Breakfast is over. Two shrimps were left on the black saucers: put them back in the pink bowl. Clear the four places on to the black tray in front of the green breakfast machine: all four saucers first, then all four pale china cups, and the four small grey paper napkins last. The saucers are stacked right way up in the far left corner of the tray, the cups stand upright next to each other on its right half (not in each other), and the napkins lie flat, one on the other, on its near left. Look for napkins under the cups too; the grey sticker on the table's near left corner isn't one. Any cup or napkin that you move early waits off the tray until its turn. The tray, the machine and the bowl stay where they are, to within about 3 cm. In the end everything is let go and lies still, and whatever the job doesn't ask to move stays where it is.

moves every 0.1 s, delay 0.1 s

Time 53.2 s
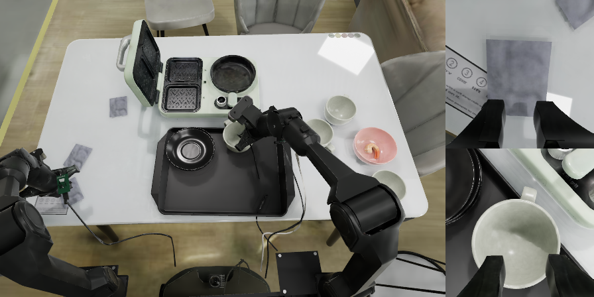C564 R516683356469586541567489574029 L376703313495600506584501554020

R577500524497527499500
R577499524497527499500
R577497524498527499500
R577496525498527499500
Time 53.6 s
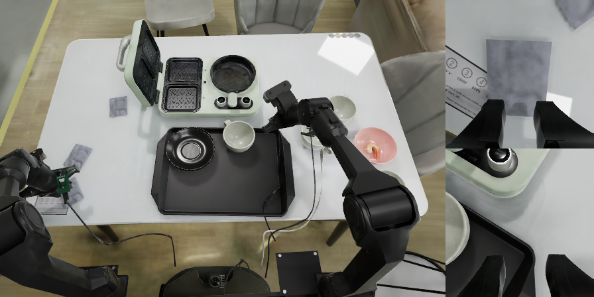C564 R540680365483586549586489550029 L376703313495600506584501554020

R578498524498527499500
R578499525498527500500
R577499526499527500500
R566511524498523500500
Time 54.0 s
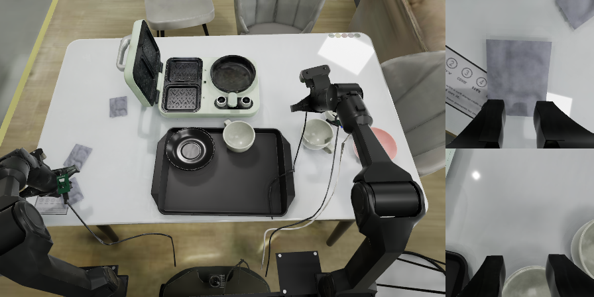C564 R562677374496585552596489524029 L376703313495600506584501554020

R556523521498519500500
R536532512496512499500
R522534505495507499500
R511521503497503499500
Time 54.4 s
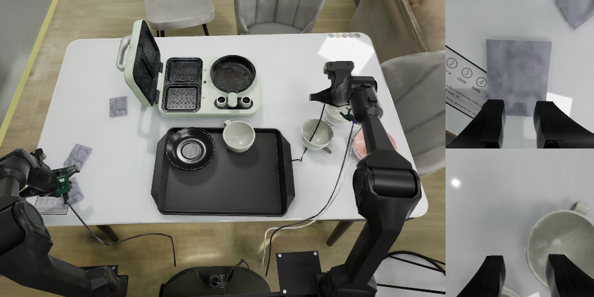C564 R580683381508587549600491500029 L376703313495600506584501554020

R507509503
R507502502
R507500502
R506500502
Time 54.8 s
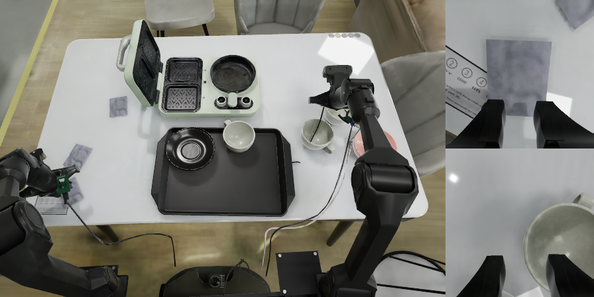C564 R581687381508588547600491499029 L376703313495600506584501554020

R505501502
R504501501
R502501500
hold
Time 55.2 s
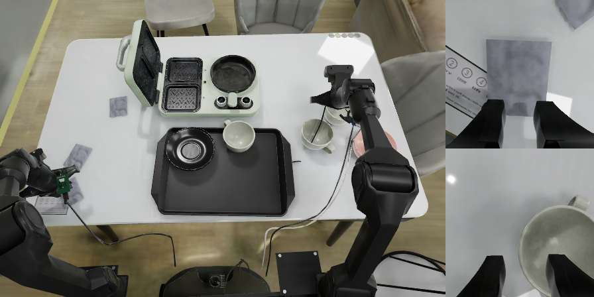C564 R583687382509587548600490499029 L376703313495600506584501554020

hold
hold
R500502505502500499500
R501505510503500499500
R501516513
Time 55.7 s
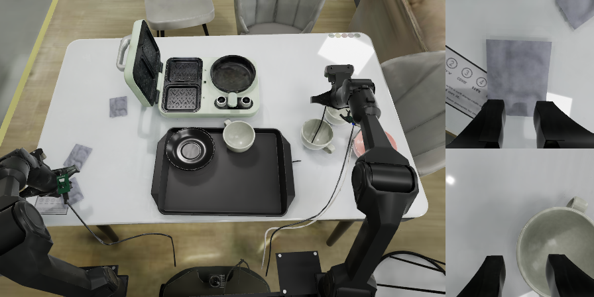C564 R583687383510587549599489499029 L376703313495600506584501554020

R500525514
R499530509
R498531504499500500500
R497525500
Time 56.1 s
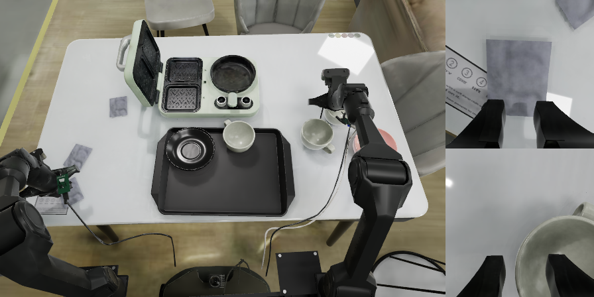C564 R584696386510586550599489498029 L376703313495600506584501554020

R497520498498500501500
R496511498
R496505499
R496502499
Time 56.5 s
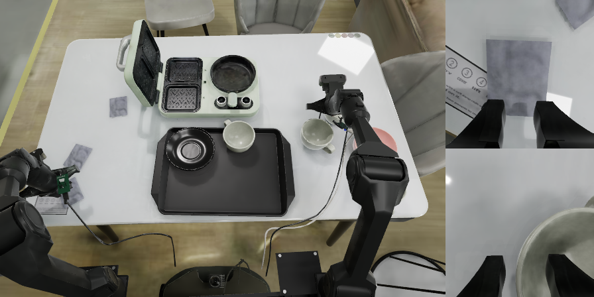C564 R584702386511587548599489498029 L376703313495600506584501554020

R496501499
R496500499
R496500499
R497500499
R497500499
R498500499
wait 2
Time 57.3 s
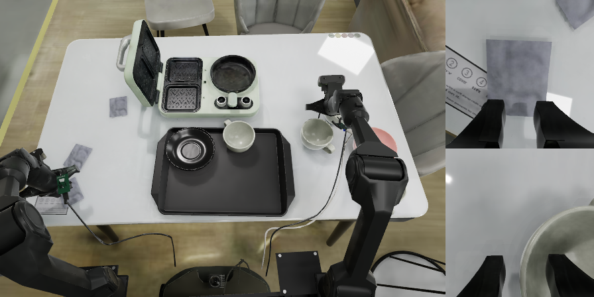C564 R583702386510587548599489499029 L376703313495600506584501554020

hold
hold
R500499500501500500471
R500499500500500500471
R500499500500500500486
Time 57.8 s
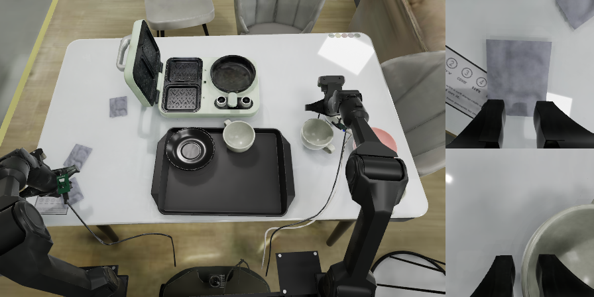C564 R583703386510587548599490498012 L376703313495600506584501554020

R501499500500500499492
R501499500500500499492
R500499500500500499492
R500486500
R501473500
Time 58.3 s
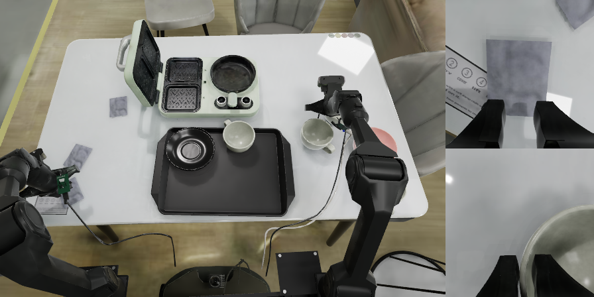C564 R583703386510587548599490498009 L376703313495600506584501554020

R500453498
R498435499502498499492
R487430491504492499492
R475435481503486499492
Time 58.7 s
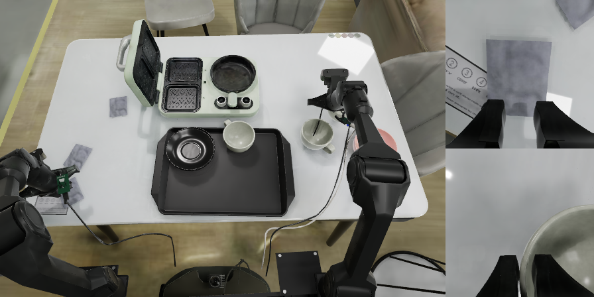C564 R583692384510589545599490498009 L376703313495600506584501554020

R461454468502479499492
R449472458501474499492
R442485453500471499492
R440490454501470499492
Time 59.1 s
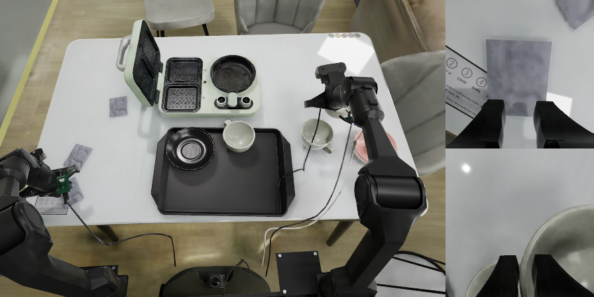C564 R573678375502588547598490516009 L376703313495600506584501554020

R440491456503470500492
R440493457503470500492
R439498457503470501492
R439502456502471501492
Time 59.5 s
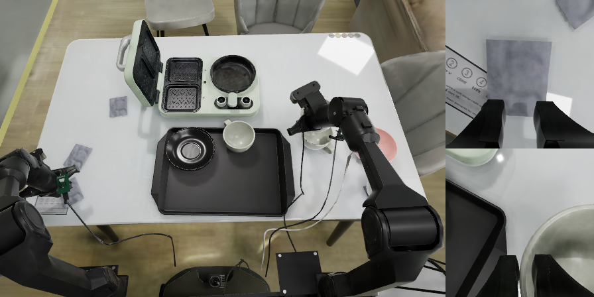C564 R551674355484588544585489552009 L376703313495600506584501554020

R439507455502471501492
R438510455501471501492
R438513455500471502492
R438516455500471502492
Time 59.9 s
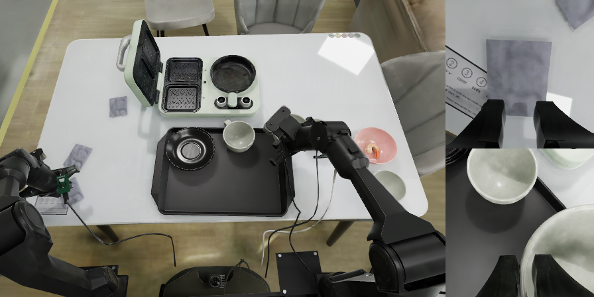C564 R532675337470588538562488577009 L376703313495600506584501554020

R439519456500472502492
R439521457500473502492
R447525463500477502492
R454528469500481502492
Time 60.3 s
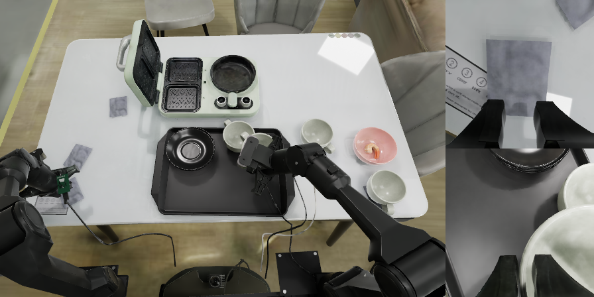C564 R513679321459587527534487593009 L376703313495600506584501554020

R469531480498488501492
R481533489496494500492
R491527496495498500492
R494520499496499500492
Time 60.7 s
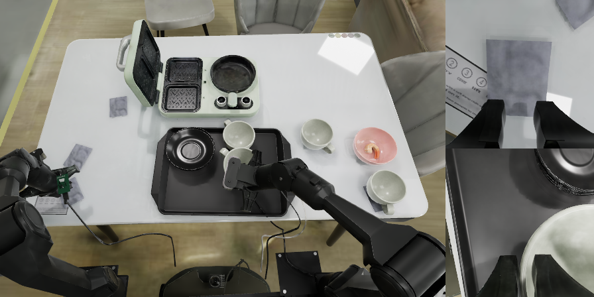C564 R505686313454586522519486597009 L376703313495600506584501554020

R495514501496500500492
R496512501496501500492
R496512500496501500492
R496512500496501500492
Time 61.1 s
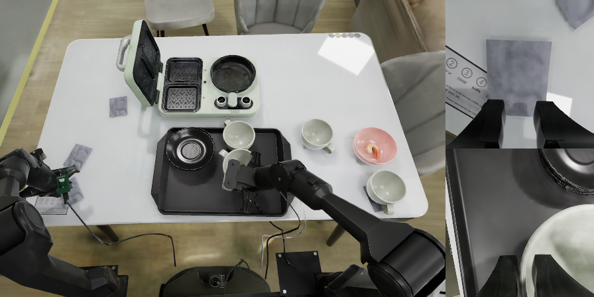C564 R505687313454586521519486597009 L376703313495600506584501554020

R497509501497501500492
R498505501
hold
hold
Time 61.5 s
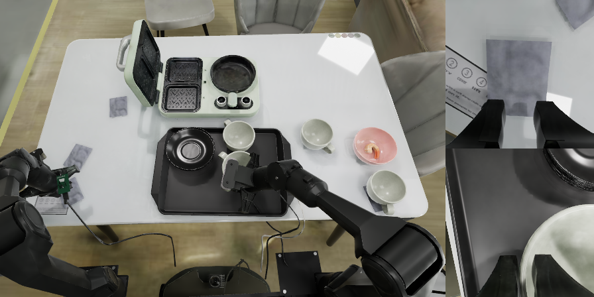C564 R504690313454587519520490597009 L376703313495600506584501554020

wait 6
R499506502501500501492
R499512504503501502492
R500522502502500501492
R502531498499499499492
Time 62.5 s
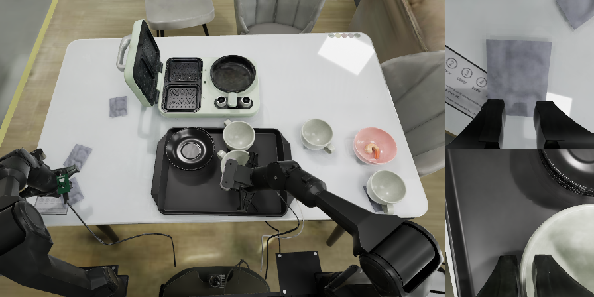C564 R503691314453586520520488597009 L376703313495600506584501554020

R502530495497499498492
R502526495497499498492
R502515496
R502508496
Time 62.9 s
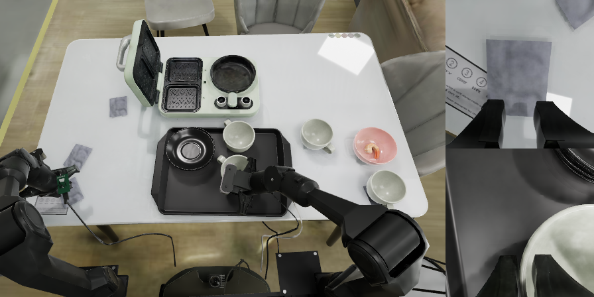C564 R503700314453586519520489597009 L376703313495600506584501554020

R503504495
R503503495
R503503494
R503503494
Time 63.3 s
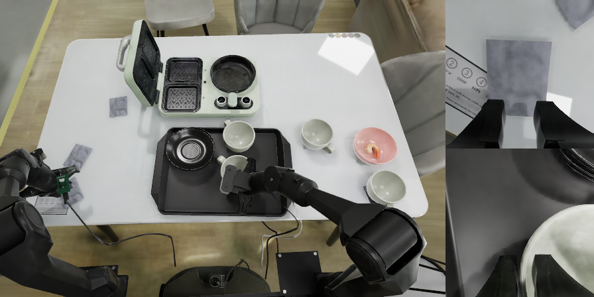C564 R503701315453586520520488597009 L376703313495600506584501554020

R502503495
R501501497
R500500498
hold
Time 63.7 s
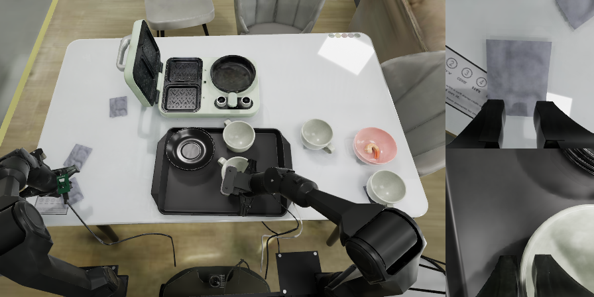C564 R503702314454587519519489597009 L376703313495600506584501554020

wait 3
R500499499500499500522
R500499499500499500522
R500499499500500500515
hold
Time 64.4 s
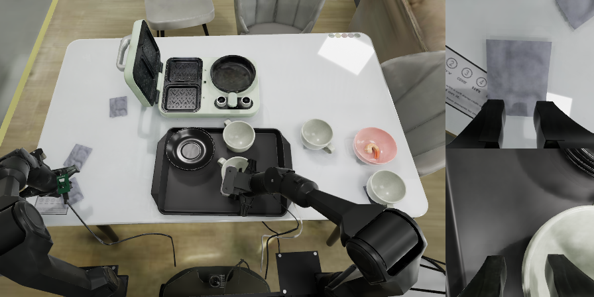C564 R503701314454587519519489598028 L376703313495600506584501554020

R501489499
R501477499
R505463501
R509456503499502499500
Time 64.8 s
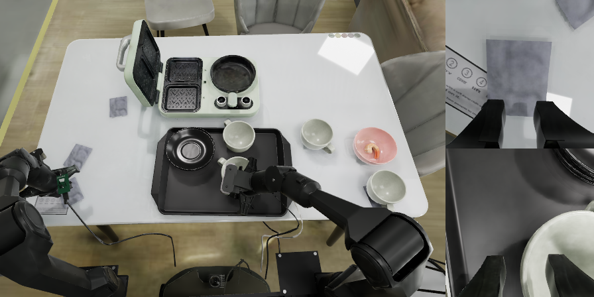C564 R503696314453586519518489598029 L376703313495600506584501554020

R527464513499507499500
R542475522499511499500
R556488530499514499500
R562493535500515499500
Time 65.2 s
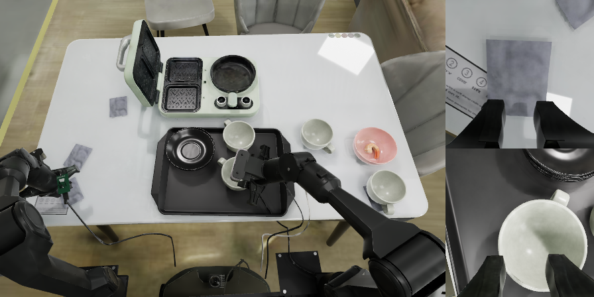C564 R510685317455587521524489596029 L376703313495600506584501554020

R565494537500515500500
R565494536500515501500
R564492536500515501500
R563493536500515501500
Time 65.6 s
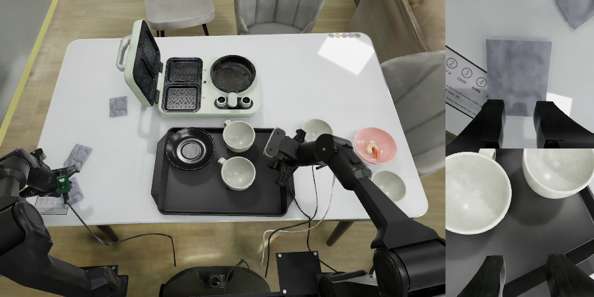C564 R534681331461587531543487590029 L376703313495600506584501554020

R564495537500516501500
R564497539500517501500
R554508534499515502500
R544519528498512502500
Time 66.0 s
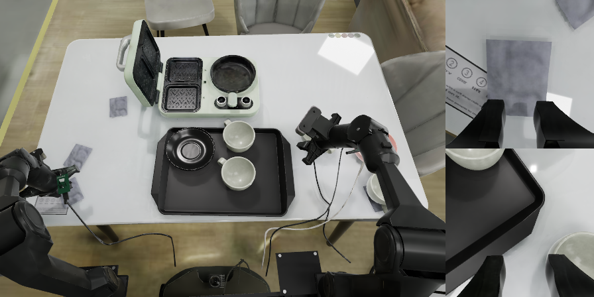C564 R556678344468586539558485580029 L376703313495600506584501554020

R526526517497507502500
R514527510497504502500
R506517507499503502500
R503509505
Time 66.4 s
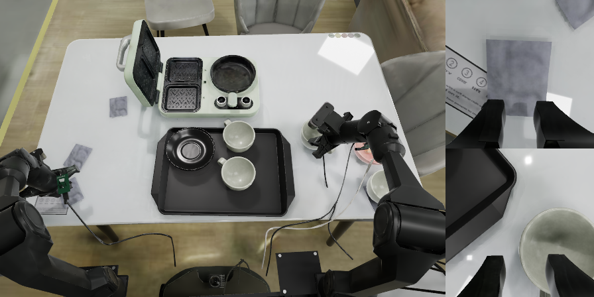C564 R565685349470588538563488576029 L376703313495600506584501554020

R501505503
R501505502
R501505501
R501504501
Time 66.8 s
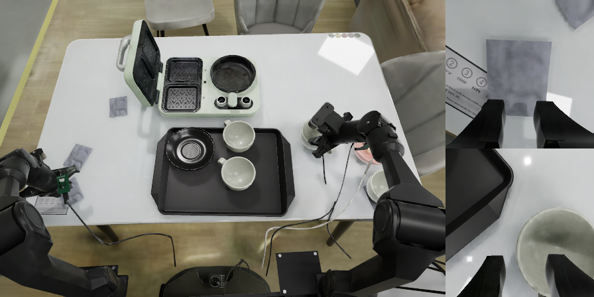C564 R565686350470587539564488576029 L376703313495600506584501554020

R500502500
hold
hold
hold
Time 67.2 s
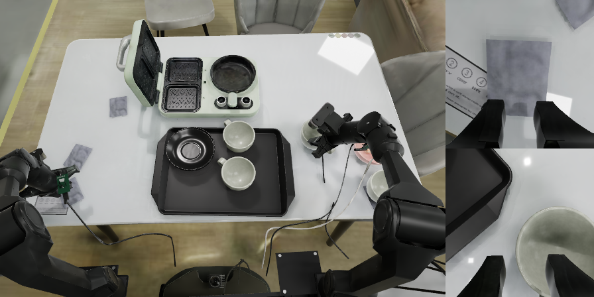C564 R565687350470587539565489575029 L376703313495600506584501554020

R498504504502500500500
R496509509503501500500
R494518510
R492525509
R492529504500499500500
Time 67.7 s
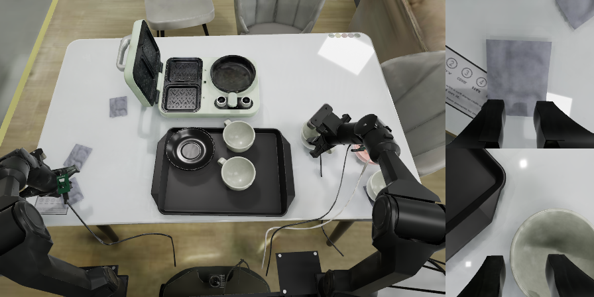C564 R565691352470586541567488573029 L376703313495600506584501554020

R494529501499498500500
R495524499
R496518499499498500500
R496509500
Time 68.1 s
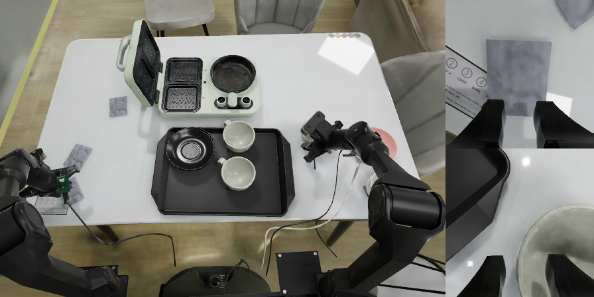C564 R564701353470587540567489574029 L376703313495600506584501554020

R496503500
R497500499
R497499499
R496499499
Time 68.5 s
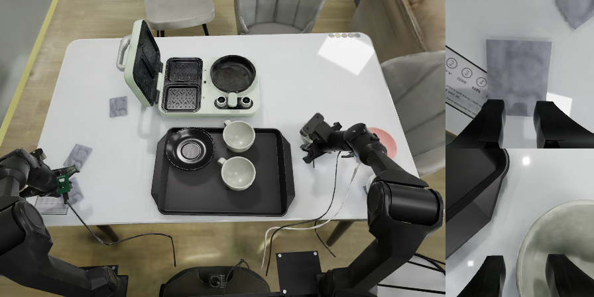C564 R564703353470587540567489574029 L376703313495600506584501554020

R496499498
R497499498
R498499499
R499499499
R499499499
hold
R500499500500500500471
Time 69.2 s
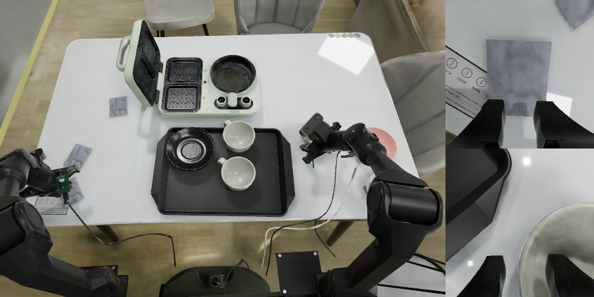C564 R563703353470587540566489574029 L376703313495600506584501554020

R500499500500500500471
R500500500500500500486
R500500500500500500492
R500500500500500500492
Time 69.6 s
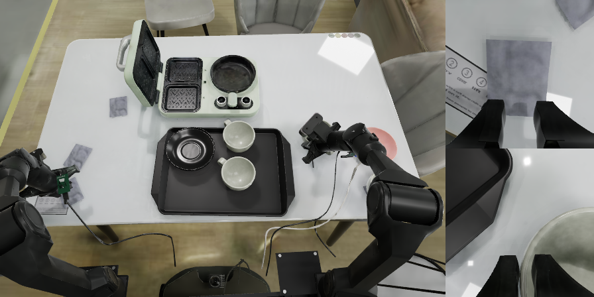C564 R563703353470587540566489574008 L376703313495600506584501554020

R500500500500500500492
R500486500
R500471500
R493456495500497500493
R486442494502494499493
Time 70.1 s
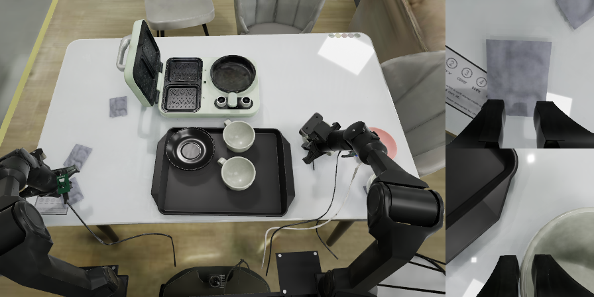C564 R563700351469588537565492575008 L376703313495600506584501554020

R468450483503485499493
R451463472503477500493
R438479462502470500493
R432490457502467501493
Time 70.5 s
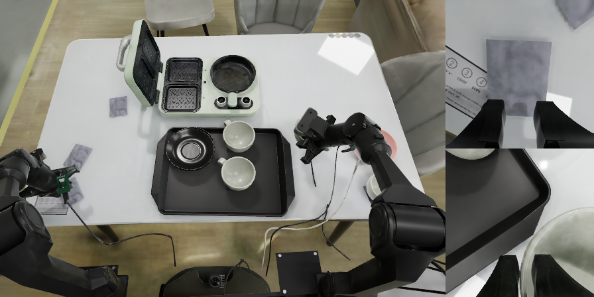C564 R552687344463588531550491586008 L376703313495600506584501554020

R439499462502471501493
R446505469503475502493
R464510481502484502493
R479512492502492502493
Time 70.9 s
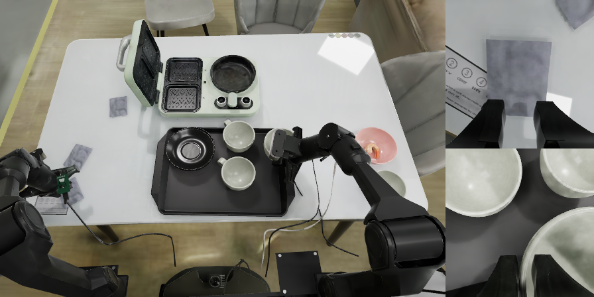C564 R532688330455588516518491598008 L376703313495600506584501554020

R491507501502498502493
R496503505
R497501505
R497501505
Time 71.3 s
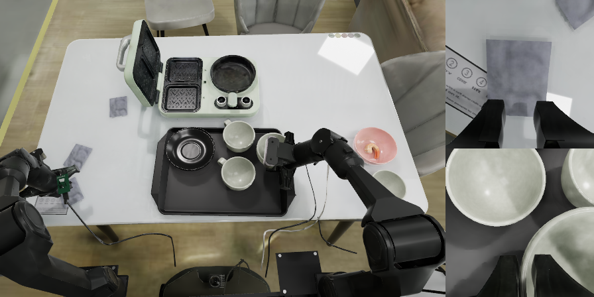C564 R530689328454588515513490599008 L376703313495600506584501554020

R497501505
R498501504
R499500503
hold
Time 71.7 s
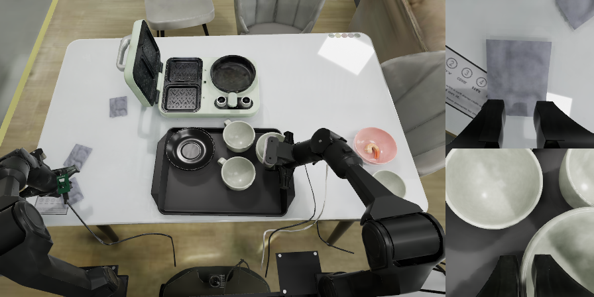C564 R529690329453587515514490599008 L376703313495600506584501554020

hold
hold
R500506504502501500493
R501513506504502500493
R501523504502501500493
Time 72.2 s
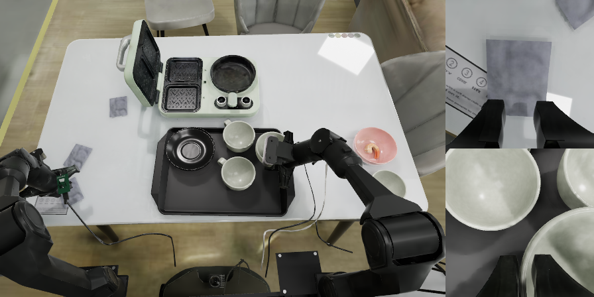C564 R529691330453587517514489598008 L376703313495600506584501554020

R500529499
R500527497498499499493
R500522496
R500512497
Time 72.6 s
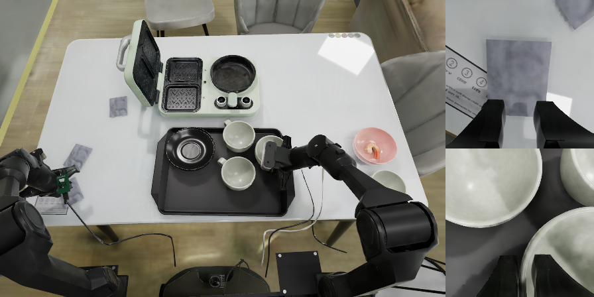C564 R529699331453587518516488598008 L376703313495600506584501554020

R500505497
R499502496
R499501495
R500501495
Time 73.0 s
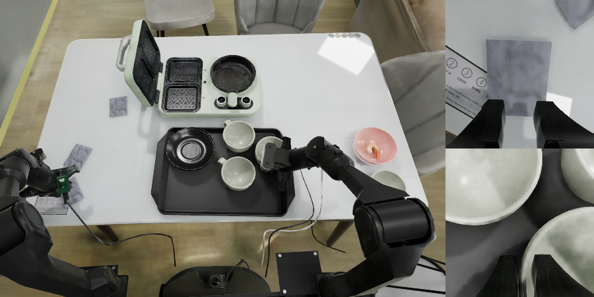C564 R529701331454587519516487598008 L376703313495600506584501554020

R500501495
R499501496
R499501496
R500501496
R500501496
R500501497
R500501497
R500500498
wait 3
R500500499499500500523
R500500499499500500523
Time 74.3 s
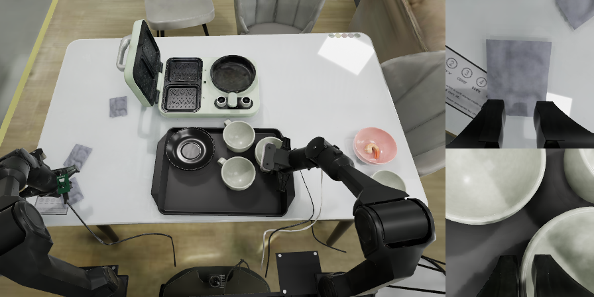C564 R529701330454587518515487598011 L376703313495600506584501554020

R500500499499500500515
hold
R500486501
R500472501
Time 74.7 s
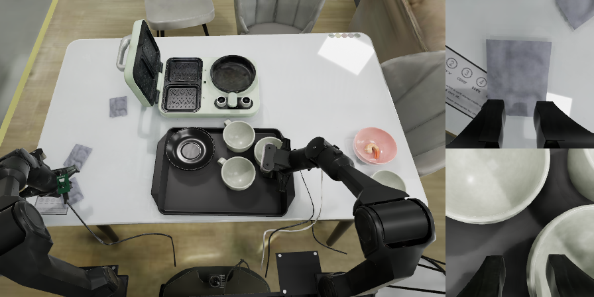C564 R529701330454587517515489598029 L376703313495600506584501554020

R506458500501503500500
R512452498501506500500
R534463493501515500500
R554475489500524500500
